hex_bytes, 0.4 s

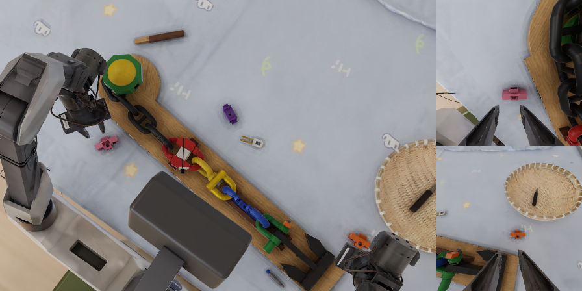R 299 1025 -39, 17 94 30, 88 -1 -47, 25. L -296 1109 242, 5 96 -29, 92 6 39, 32. Camera 1190, 0 98 18, 100 0 0

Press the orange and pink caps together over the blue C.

8E1909B6D80477382591E8CF7E57767E42D785591C
